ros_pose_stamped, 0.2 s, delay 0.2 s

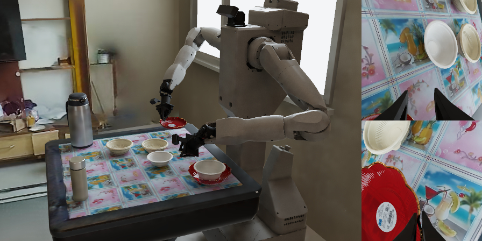R 382 -332 105, 31 57 -76, 44 -79 -42, 6. L 458 205 130, 35 -65 -67, -26 -76 60, 30. Camera 999 1707 874, -32 -88 -34, -94 34 0
right_pose: {position: {x: 0.3824, y: -0.3315, z: 0.1046}, orientation: {x: -0.922, y: -0.174, z: -0.217, w: 0.270}}
right_gripper: {position: 0.0058}
left_pose: {position: {x: 0.4580, y: 0.2054, z: 0.1303}, orientation: {x: 0.912, y: -0.063, z: 0.215, w: 0.343}}
left_gripper: {position: 0.0297}

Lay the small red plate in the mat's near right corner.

right_pose: {position: {x: 0.3817, y: -0.3464, z: 0.0679}, orientation: {x: -0.918, y: -0.182, z: -0.216, w: 0.278}}
right_gripper: {position: 0.0000}
left_pose: {position: {x: 0.4958, y: 0.1391, z: 0.1217}, orientation: {x: 0.910, y: -0.036, z: 0.227, w: 0.344}}
left_gripper: {position: 0.0312}
